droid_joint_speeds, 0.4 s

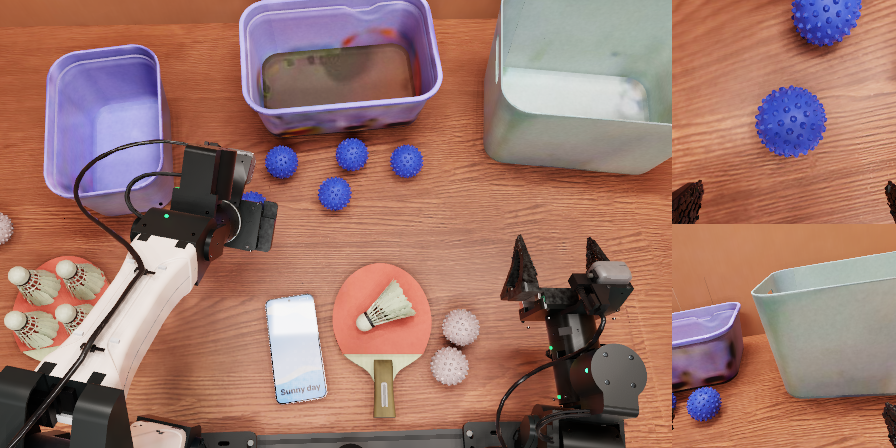R joints -7 1 0 -1 -8 9, 242 -258 183, 100 0 -3, -1 -99 -16, 93. L joints -13 85 50 -27 0 0, 338 168 98, 46 -11 -88, -23 -97 0, 83. Camera 20 34 893, 35 -1 -94, -3 -100 0

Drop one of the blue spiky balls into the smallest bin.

[0.00, 0.00, 0.00, 0.00, 0.00, 0.00, 0.01, 0.00, 0.32, -0.05, 0.38, 0.00, 0.00, 0.12]
